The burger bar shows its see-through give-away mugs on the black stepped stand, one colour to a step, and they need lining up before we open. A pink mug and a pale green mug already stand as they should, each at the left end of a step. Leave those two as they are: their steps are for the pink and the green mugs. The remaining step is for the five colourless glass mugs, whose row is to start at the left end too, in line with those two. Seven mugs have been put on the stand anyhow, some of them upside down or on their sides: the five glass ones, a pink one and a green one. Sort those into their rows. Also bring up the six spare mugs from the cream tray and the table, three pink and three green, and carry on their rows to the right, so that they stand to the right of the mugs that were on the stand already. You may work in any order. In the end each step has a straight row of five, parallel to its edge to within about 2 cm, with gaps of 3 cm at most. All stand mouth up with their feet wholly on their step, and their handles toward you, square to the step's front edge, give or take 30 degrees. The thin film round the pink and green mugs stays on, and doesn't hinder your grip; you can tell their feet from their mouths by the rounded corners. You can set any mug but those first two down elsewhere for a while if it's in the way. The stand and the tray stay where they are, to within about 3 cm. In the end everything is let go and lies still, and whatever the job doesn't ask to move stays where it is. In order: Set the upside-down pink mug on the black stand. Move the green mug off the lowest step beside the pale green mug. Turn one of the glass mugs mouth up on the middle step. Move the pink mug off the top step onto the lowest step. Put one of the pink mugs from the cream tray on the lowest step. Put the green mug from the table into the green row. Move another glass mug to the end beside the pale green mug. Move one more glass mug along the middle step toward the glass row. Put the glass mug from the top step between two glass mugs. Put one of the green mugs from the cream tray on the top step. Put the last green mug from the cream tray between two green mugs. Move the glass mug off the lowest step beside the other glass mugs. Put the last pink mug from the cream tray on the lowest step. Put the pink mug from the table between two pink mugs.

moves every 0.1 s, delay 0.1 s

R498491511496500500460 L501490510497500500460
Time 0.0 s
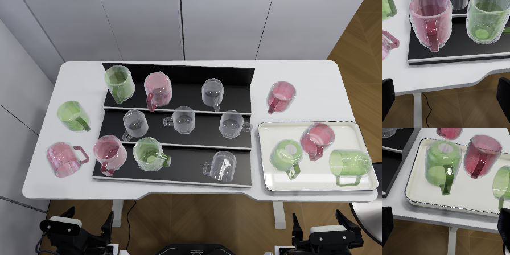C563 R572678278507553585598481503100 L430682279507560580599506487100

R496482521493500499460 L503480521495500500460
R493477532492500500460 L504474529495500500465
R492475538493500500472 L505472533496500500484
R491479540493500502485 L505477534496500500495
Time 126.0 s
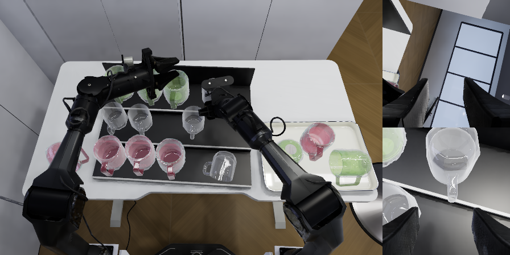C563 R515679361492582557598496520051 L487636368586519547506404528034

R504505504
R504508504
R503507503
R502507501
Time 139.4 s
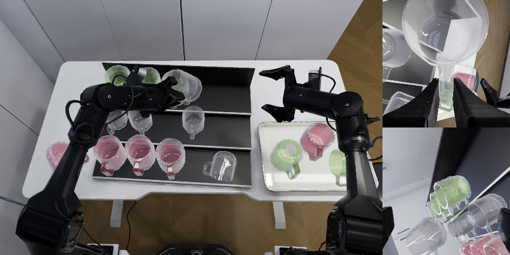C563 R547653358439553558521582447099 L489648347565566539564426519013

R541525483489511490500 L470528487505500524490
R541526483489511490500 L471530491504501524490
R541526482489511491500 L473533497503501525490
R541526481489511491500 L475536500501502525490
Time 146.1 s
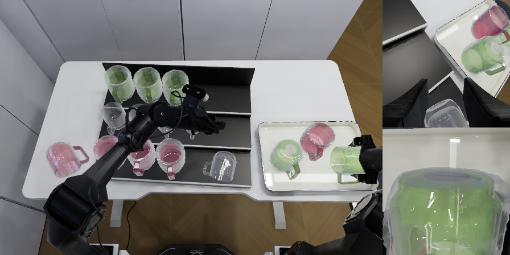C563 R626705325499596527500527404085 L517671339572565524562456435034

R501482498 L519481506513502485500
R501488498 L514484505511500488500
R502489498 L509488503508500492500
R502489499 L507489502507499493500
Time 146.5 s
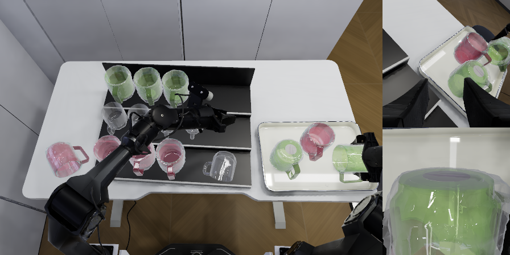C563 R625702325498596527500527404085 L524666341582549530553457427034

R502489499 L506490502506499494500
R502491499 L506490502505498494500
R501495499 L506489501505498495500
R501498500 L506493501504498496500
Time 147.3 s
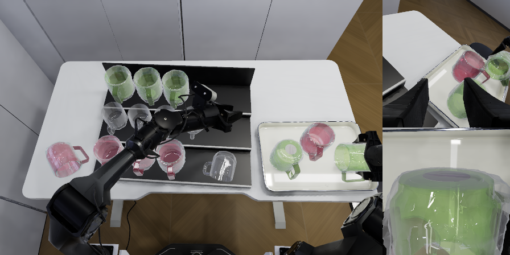C563 R626699325500596527500527404085 L528662343584539537551461424034

hold
R495490499501501501490
R490480499503502501490
R475466502508505505490
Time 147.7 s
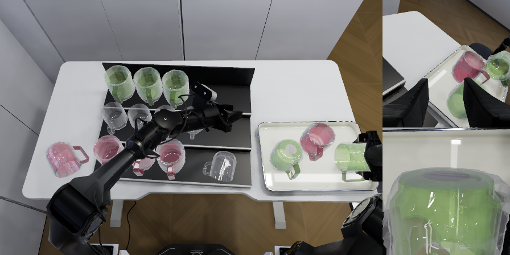C563 R625698325500596528500528404085 L528662343585539537551461424034

R461456505512508509490
R455462510512508513490
R455473512510507515490
R456484514507506517490
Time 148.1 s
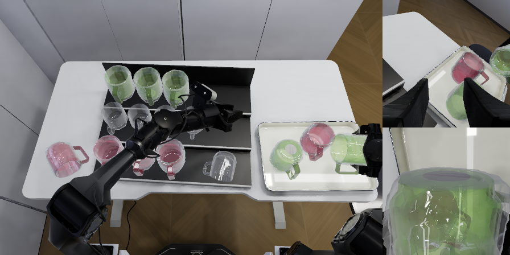C563 R615684327496592539490538408085 L529662343585538537551460424034

R457489515506505518490
R456492517506505519490
R456493518505505520490
R457494519504505521490
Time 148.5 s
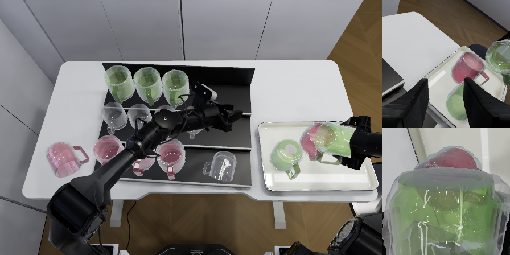C563 R601679333481586547476542413085 L529662343585538537551460424034

R457494519504505521490
R457496519503505522490
R457497520502505523490
R459497522501506523490
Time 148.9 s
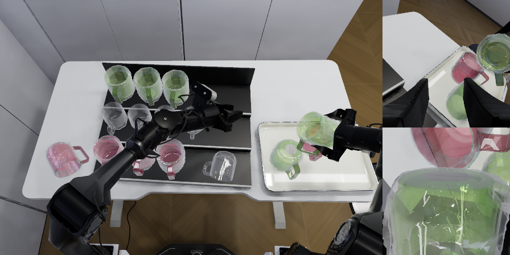C563 R587676339465578552463540416085 L529662343585538537551460424034

R460499523501506523490
R461501524500507524490
R462502524499507524490
R463503524498508524490
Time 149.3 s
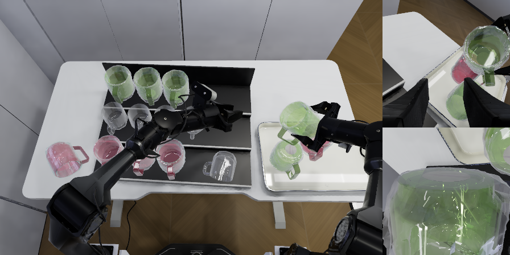C563 R576675346452568555452532418085 L529662343585538537551460424034

R465504524498509524490
R470504522497509522490
R474504519497508520490
R479504516496507517490
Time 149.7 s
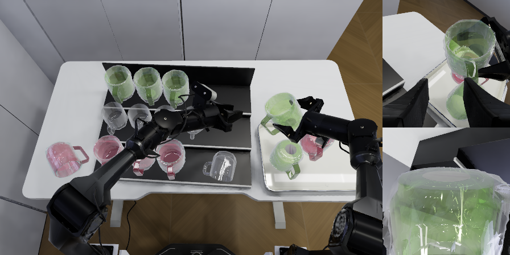C563 R564675353442556559440519422085 L529662343585538537551460424034

R483505513496506515490
R486505511496506513490
R488505509496505511490
R490505508497504510490
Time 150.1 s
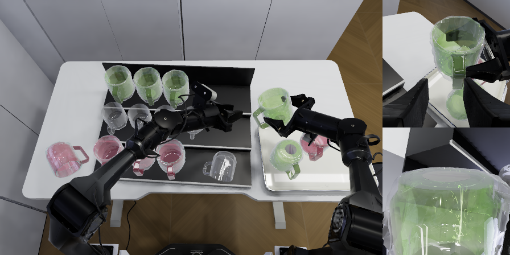C563 R558675357437548561434508425085 L529662343585538537551460424034

R492505507497504509490
R493506507497504508490
R493505507497504508490
R493505507496503508490
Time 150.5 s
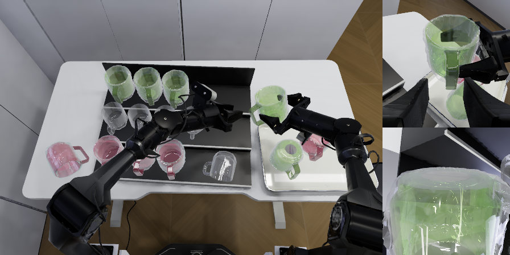C563 R555675359436545562432503427085 L529662343585538537551460424034

R493505506496503508490
R495505505497503506490
R497505504498503504490
R499505503498502503490
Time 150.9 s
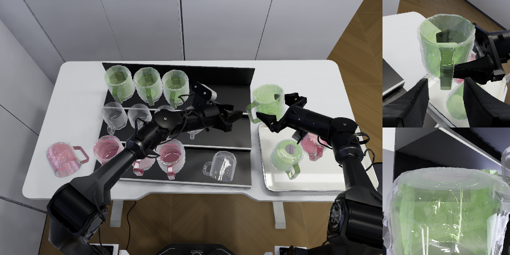C563 R554675360435543562431499428085 L529662343585538537551460424034

R500506502498502503490
R500506502498502503490
R500506502498502502490
R501505501
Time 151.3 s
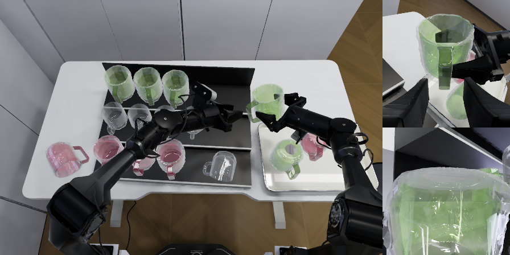C563 R554676360435542563430498429085 L529662343585538537551460424034

R500503501
hold
hold
hold
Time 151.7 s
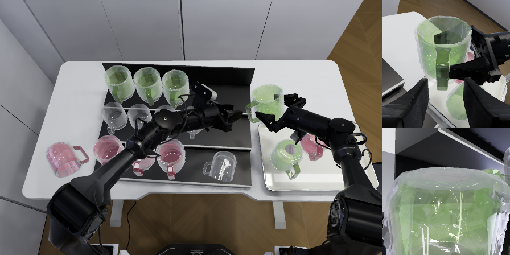C563 R554677360435542563429497429085 L529662343585538537551460424034

hold
L508504505
L516507509
L520507511
L519504511
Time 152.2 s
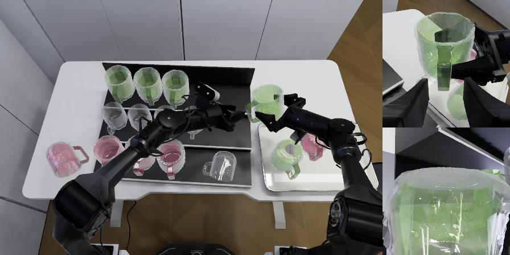C563 R554677360435542563429497429085 L532666345585539535551460424034

L515501510
L513499509502500499500
L511498508
L509498507
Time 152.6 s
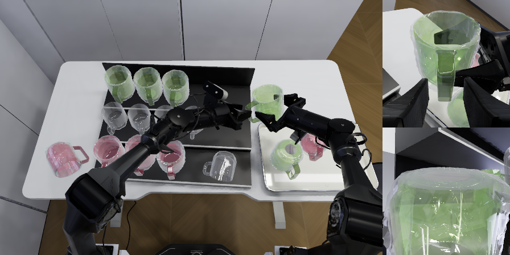C563 R554677360435542563429497429085 L537668347585539535550459424034

L508497505
L508496505
L507496505
L507496504
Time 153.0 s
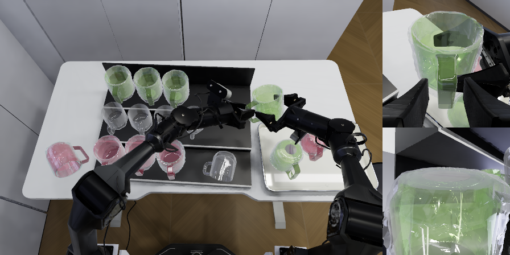C563 R554677360435542563429497429085 L539669348585539535550460423034

L506497504
L506497504
L504496504501499499466
L503495503501499499466
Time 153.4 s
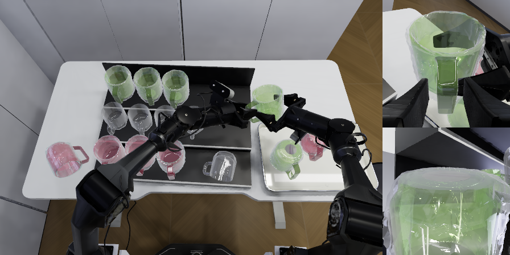C563 R554677360435542563429497429085 L541670349585539535550459423019

L502494502501499499482
L502494503501499499483
L501494503501499499483
L501494502501499499483
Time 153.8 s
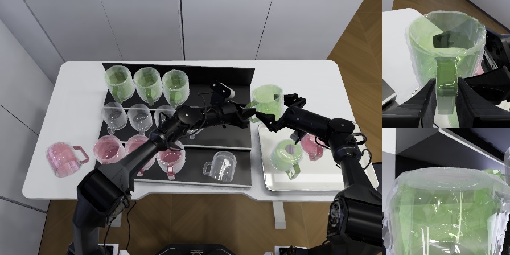C563 R554677361435542563429497430085 L541670349585539535550460423018

L501494502
L501494502
L501495501
L500495501
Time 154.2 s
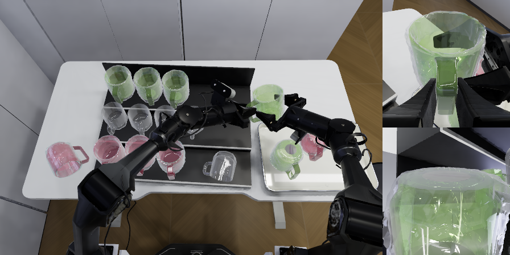C563 R554677361436542564429497430085 L541670349585539535550460423018

L500496501
L500496501
L500496501
L500496501
L500497501
L500497501
L500497501
L500497501
L500497500
L500498500
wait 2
R499500499500499501515
R499500499500499501515
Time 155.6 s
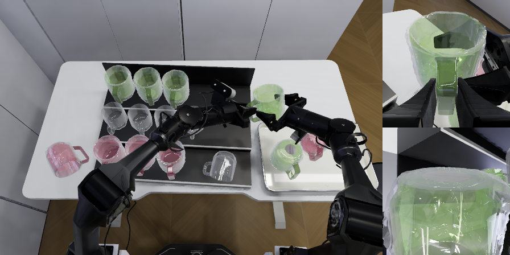C563 R554676361436542564428496430086 L541669350585539535550460423018

R499500499500499500513
R503501501 L499503498
R503502501 L499503498
R503501501 L499503498
R503501500 L500502498
R503501500 L500502497
R506499497 L500502497
R508497494 L500502497
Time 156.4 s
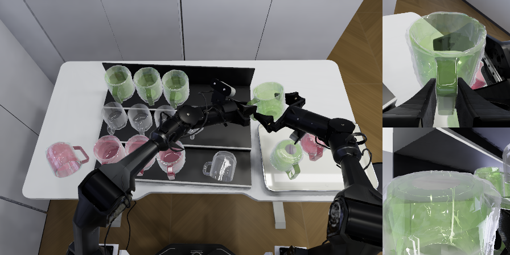C563 R553676360434542563430496429099 L542668350585538536550459424018

R517492486 L500502498
R524486479
R526486477503500495500
R523487478507498491500
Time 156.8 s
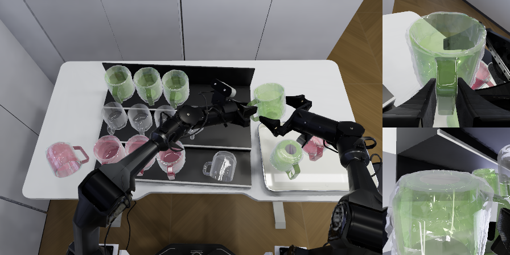C563 R559674355434543562431498428099 L542668350585538536550459424018

R517492482511496486500 L496497497
R513496486514495483500 L492494495499502501490
R510498489515494481500 L488488493497504505490
R509499490515494481500 L485485494494505510490
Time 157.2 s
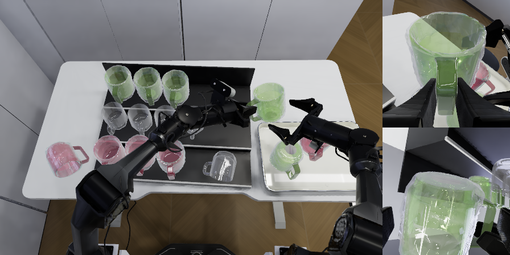C563 R562672349437546562438518424099 L540666348586539534549460422018

R510500491515494480500 L484490498493501515490
R511501492515494480500 L484495501494496518490
R513501493515495479500 L486504506496489518490
R513502492515495479500 L490509510497484518490
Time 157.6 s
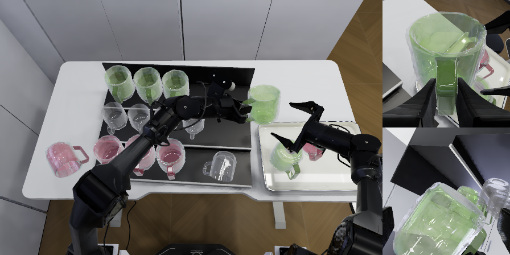C563 R563673346439549562450538422099 L535663347578554531554465423018

R514502491515495479500 L495513512500482516490
R514502490515494479500 L498514515502480515490
R514503489515494478460 L497516519504479513490
R515504488515494478460 L497516522506478511490
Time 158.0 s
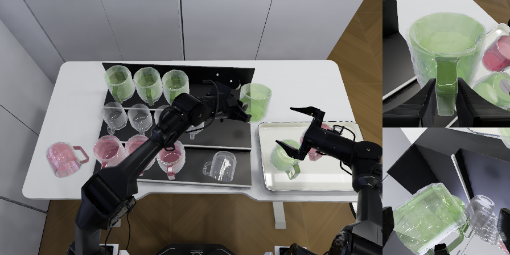C563 R565674341444552564469558425092 L534665350560567544573479434018

R516505486514494478466 L495517524507477509490
R516505485514494478486 L495517525509477508490
R516506483513493477495 L495517526510477507490
R516507482513493477500 L495517526511477505490
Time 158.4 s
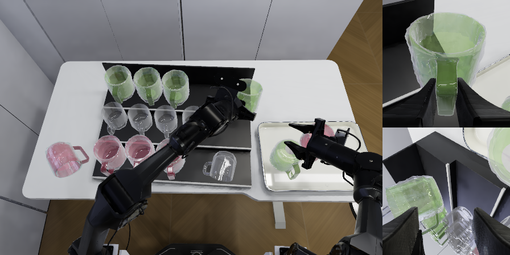C563 R568676335450556566495574433051 L532672358535568564590495456018

R517510479512492477500 L495517524512477503490
R517511477512492478500 L495516523513478501490
R516513475511491478500 L497514520514480499490
R515515473511490478500 L499513518515483498490
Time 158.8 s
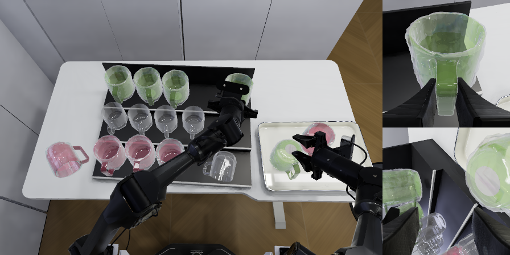C563 R572680328456559567517579442051 L531678364518561577597502476018

R514516473511490477500 L501511514513487498490
R514516474511489477500 L502510511512490498490
R512514478510489478500 L502509507509493498490
R510512481509488478500 L502508506507495498490
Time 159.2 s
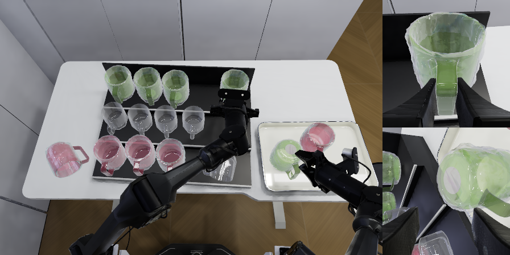C563 R575687317462562568546577456051 L532681369507549587600502491018

R508509484509488478500 L502510504504497500490
R507507487509488478500 L502513503503499501490
R507506489509488478500 L501515502
R507505490508488478500 L501515502
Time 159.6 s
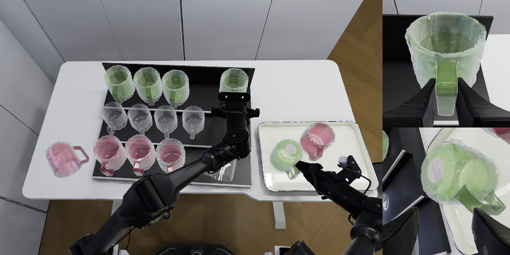C563 R576690313466565568566568469051 L531683369505546589600501494018

R506504491508488478500 L503510501
R505503492508488478500 L504506501
R506503493507487478500 L504504501
R507503494507488478500 L504504501
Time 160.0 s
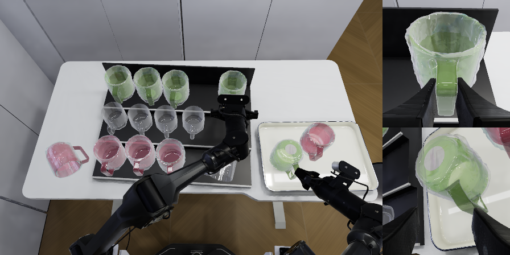C563 R577692309470567568586550488051 L531685369504546589600501494018

R507503494507488478500 L504504501
R507504495507488478500 L503504501
R508504496506488477500 L502504501
R509504497506489477500 L501503501
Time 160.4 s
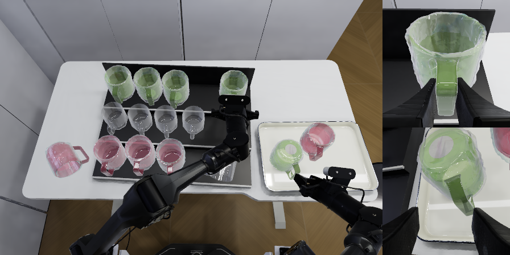C563 R576693307473569568594533504051 L532685370505545589600501493018

R509504498506489477500
R508504498506488477500
R507505501505490480500
R506506503504492483500
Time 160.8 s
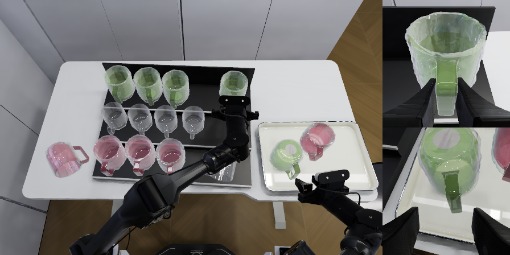C563 R577695305479571568597508522051 L532686370505545589600502493018

R506504503503497489500
R506501503502500494500
R505499502502501497500
R505498502501502497500
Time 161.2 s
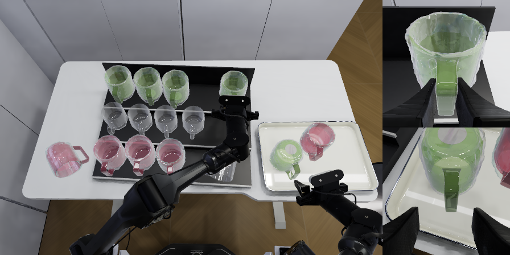C563 R578697305481571567596500527051 L532686370505545589600502493018

R505498502501502498500
R505498502501503498500
R504499502
R504499501
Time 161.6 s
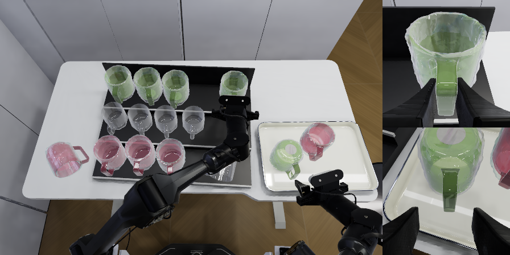C563 R578696305482571568596498527051 L532686370505545589600502493018

hold
hold
hold
R497507508 L499500500500499500522
R495515515 L500500500500499500522
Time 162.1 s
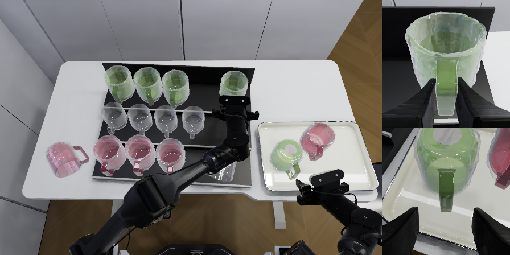C563 R578697306483571568596497527051 L532686370505545589600502493022

R495521520 L499500499499500500516
R496524522 L499503498
R497521520 L498501492
R498518517 L498498486
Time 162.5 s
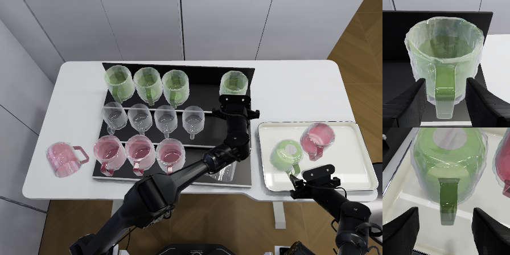C563 R577703313485571569597496525051 L532685370506544589600501493038

R498513512500500500487 L496491478495500493500
R498510507500500500487 L495484473492500486500
R499507504500499500460 L494481474490500480500
R499505502499499501462 L495481476489501477500
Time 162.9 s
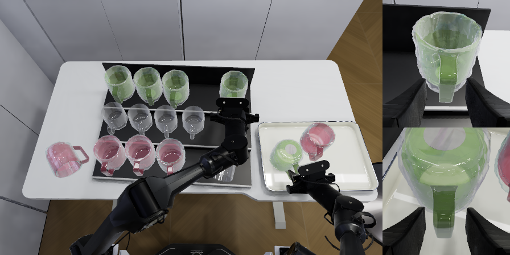C563 R577706316485570569597497525023 L531680362510549586599491493038

R499504500499499501478 L495482478488501476500
R499503500499499501483 L494483478488501475500
R499497500499499501483 L491480478488500475500
R498491500499499501483 L489477477488500475500
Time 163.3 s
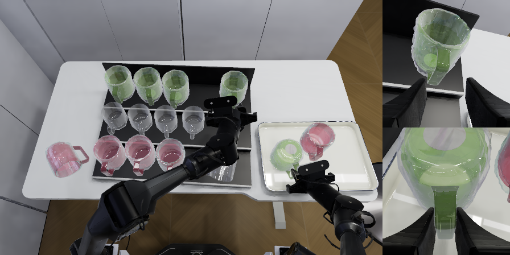C563 R577706316485570569597497525018 L530673355523555580595468494038

R498480500 L488473474489500476500
R498469500 L487469472489500476500
R498468501 L486468472490500477500
R498472500 L485468473491500479500
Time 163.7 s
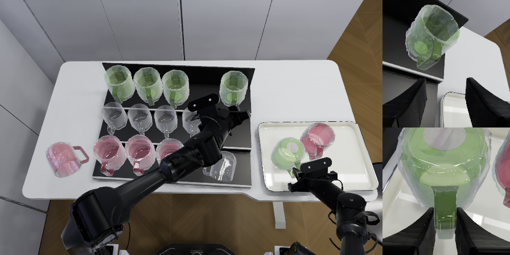C563 R576701316484571568597498525018 L526662347537556574583444500038

R499478500 L487472476493500482500
R500485500 L487473476493500483500
R500490501 L487472476493500483500
R501493501 L487472477493500484500
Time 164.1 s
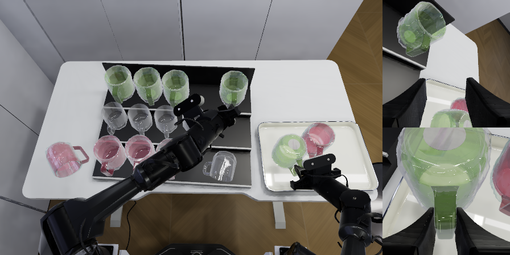C563 R576696316483572568597498526018 L521651339548554569570429506038

R501493501 L487471475493501481500
R501493501 L487471474493501479500
R501493502 L491479481494501484500
R501495501 L493480483494501483500
